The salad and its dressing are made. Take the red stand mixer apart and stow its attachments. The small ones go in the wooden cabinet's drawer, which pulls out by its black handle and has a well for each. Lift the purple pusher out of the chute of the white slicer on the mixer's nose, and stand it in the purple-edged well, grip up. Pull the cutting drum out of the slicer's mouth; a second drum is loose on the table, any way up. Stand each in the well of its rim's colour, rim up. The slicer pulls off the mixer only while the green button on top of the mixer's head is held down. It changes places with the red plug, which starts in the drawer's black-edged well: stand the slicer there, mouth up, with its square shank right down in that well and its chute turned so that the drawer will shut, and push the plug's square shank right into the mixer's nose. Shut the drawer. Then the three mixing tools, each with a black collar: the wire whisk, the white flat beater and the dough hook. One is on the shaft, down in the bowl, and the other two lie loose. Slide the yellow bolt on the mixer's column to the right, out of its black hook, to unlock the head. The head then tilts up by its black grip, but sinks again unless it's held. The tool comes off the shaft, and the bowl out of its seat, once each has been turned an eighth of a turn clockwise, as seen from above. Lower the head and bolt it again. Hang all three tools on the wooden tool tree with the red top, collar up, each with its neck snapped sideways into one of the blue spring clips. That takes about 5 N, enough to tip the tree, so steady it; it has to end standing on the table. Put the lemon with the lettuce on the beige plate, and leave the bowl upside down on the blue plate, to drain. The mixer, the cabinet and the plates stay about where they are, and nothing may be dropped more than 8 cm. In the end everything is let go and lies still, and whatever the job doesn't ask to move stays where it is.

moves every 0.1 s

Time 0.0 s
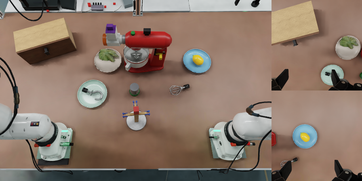C570 R627644410507600497600493499089e633596297 L380648415500600495600501508089e372597302

L493516500500496502460
L486532501500492504460
L475554500503490505460
L465569498505490505472
L459576491507491505486
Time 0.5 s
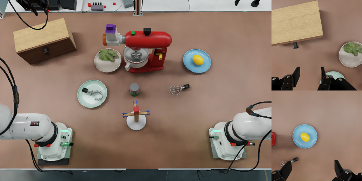C570 R627644410507600497600493499089e633596297 L374664419498600496599502516046e371597301

L455575483508491505500
L454571477510492505500
L454568474511493505500
L455567473512493504500
L455567473513493504500
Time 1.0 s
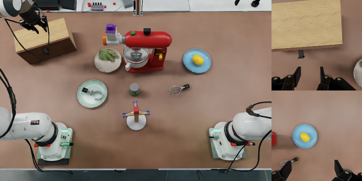C570 R627644410507600497600493499089e633596297 L358694416496600507596502526044e369595295

L458566476514493504500
L461566479515493504500
L471559485513495503500
L479553491510496502500
L486542499506498502500
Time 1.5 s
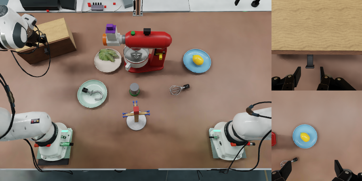C570 R627644410507600497600493499089e633596297 L346718411493597522594499533044e367595295

L491534506503499502500
L493521507
L494510507
L494502505
L494497505
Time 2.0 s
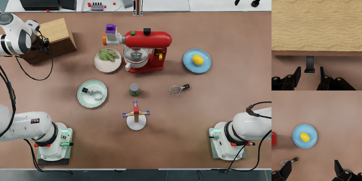C570 R627644410507600497600493499089e633596297 L346726411493597523594498534044e366597300

L494496505
L494496505
L495496504
L496497503
L497499502
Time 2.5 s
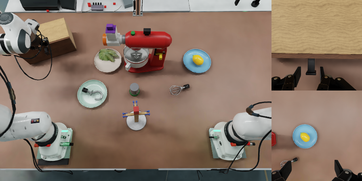C570 R627644410507600497600493499089e633596297 L345725412492597524594500534044e366597300

hold
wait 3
L500512502
L500523505
L499530507
L499534508
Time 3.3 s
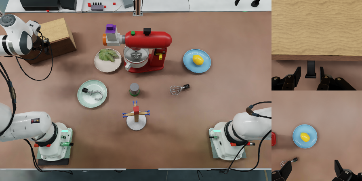C570 R627644410507600497600493499089e633596297 L344730413491597524594500534044e365598304

L498529508
L497523508
L497516507
L498511506
L498506504
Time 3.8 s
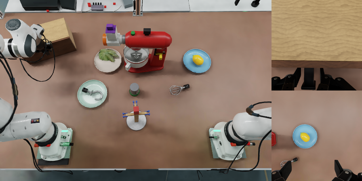C570 R627644410507600497600493499089e633596297 L344738415492597524594500534044e364601311

L499503503
L499501502
hold
hold
hold
L499501501501499501460
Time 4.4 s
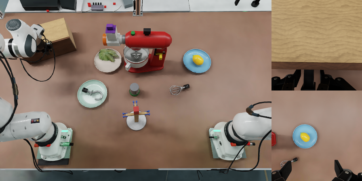C570 R627644410507600497600493499089e633596297 L344738415491597524594500534043e364601312

L500501501501499501460
L500501500500499500460
L502501499500500500473
L500500500
hold
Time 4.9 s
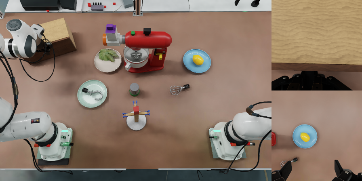C570 R627644410507600497600493499089e633596297 L343739416491596525594500535019e364601312

hold
L500500500500500500514
L505500487500500500481
L510500475500500500481
L515500461500500500474
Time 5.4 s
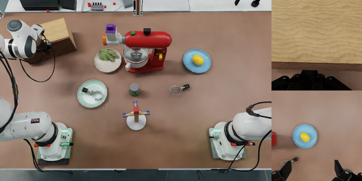C570 R627644410507600497600493499089e633596297 L343739415490596526594500535019e364601311

L520500448499500499481
L521500447498500499481
L524500439498500499481
L525500435
L523500441
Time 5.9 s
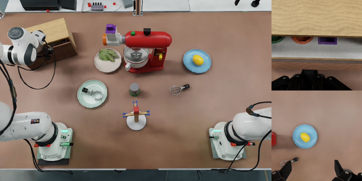C570 R627644410507600497600493499089e633596297 L347739404490596527594500535019e365598304

L524500439
L524500440
L522500444
L521500447
L519500452
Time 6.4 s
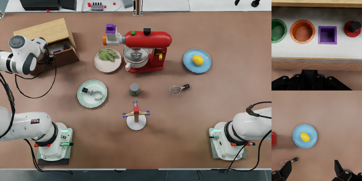C570 R627644410507600497600493499089e633596297 L352739392490596526594500535019e366595295

L517500457
L516500461
L514500466
L513500469
L512500470
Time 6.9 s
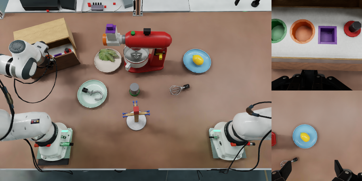C570 R627644410507600497600493499089e633596297 L354739386490596526594500535019e367594290

L512500470
L512500470
L512500471
L511500473
L510500476
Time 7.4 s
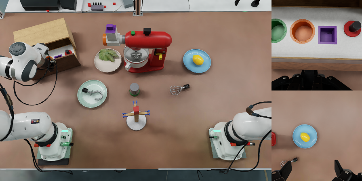C570 R627644410507600497600493499089e633596297 L355739383490596526594500535019e367594287

L509500478
L508500480
L508500481
L507500482
L506500486
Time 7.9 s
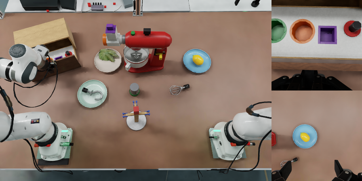C570 R627644410507600497600493499089e633596297 L356739380491596525594500535019e368594285

L505500490
L503500494
L502500497
hold
hold
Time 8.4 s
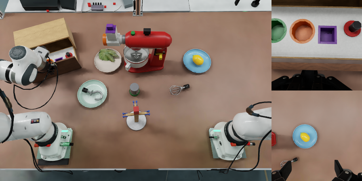C570 R627644410507600497600493499089e633596297 L357739377491596525594500535019e368593283

hold
hold
L500500501499500500525
L500500501499500500525
L500500501499500500525
L499499503500500500516
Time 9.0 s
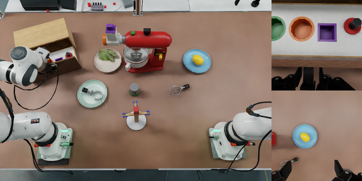C570 R627644410507600497600493499089e633596297 L358740376491597524594500534042e368593283

L497497505
L497497506
L497497506
L497497506
L497497505
L497498504
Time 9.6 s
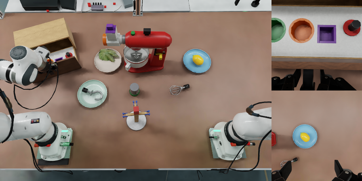C570 R627644410507600497600493499089e633596297 L358739377491596525594500534044e368593282

L498499502
hold
L502485495
L504470491
L506453488
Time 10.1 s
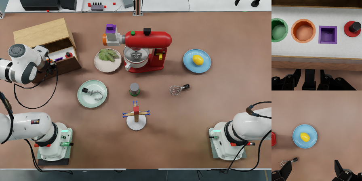C570 R627644410507600497600493499089e633596297 L358736377490597523593501536044e368593278

L507442486
L508444491500501499500
L508452495499500498500
L510470515496499496500
L512486535494499496500
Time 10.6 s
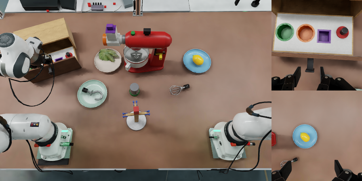C570 R627644410507600497600493499089e633596297 L360717376492597522593499538044e368595259

L517502558492499496500
L520516575490500496500
L523530584488501496534
L525540588487502497534
L524546582486504498533
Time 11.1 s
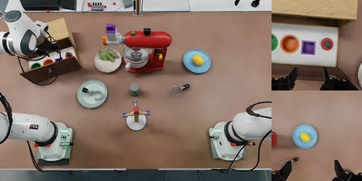C570 R627644410507600497600493499089e633596297 L369717398497599513592497539063e369594284

L523547573487505498520
L519549556489505498509
L514550541491505498500
L508553525493504498500
L504554515496503498500
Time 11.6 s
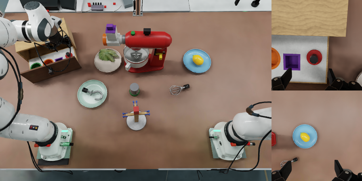C570 R627644410507600497600493499089e633596297 L375732413499600501594501535078e373601311

L502551509497502498500
L501548508
L501542507
L501538508
L501533508
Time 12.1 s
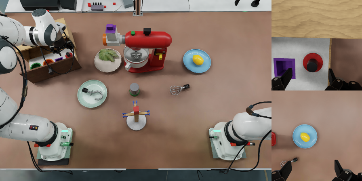C570 R627644410507600497600493499089e633596297 L375744413499600499594501535078e374605319

L500529508
L500523508
L500518507
L500515507
L500513507
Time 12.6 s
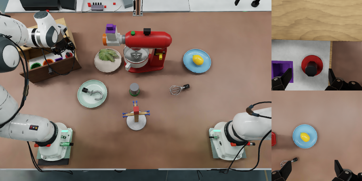C570 R627644410507600497600493499089e633596297 L375747414499600499594502535078e375607322

L500514506
L500514506
L500513505501501499460
L500510504501500499460
L500505503500500500460
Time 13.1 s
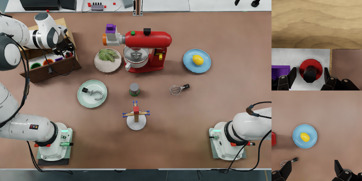C570 R627644410507600497600493499089e633596297 L375751415500600500594500534055e374608324

L501501501500500500460
L500499499500500500460
L501501496499500500464
L501502495499500500475
L501502495499500500476
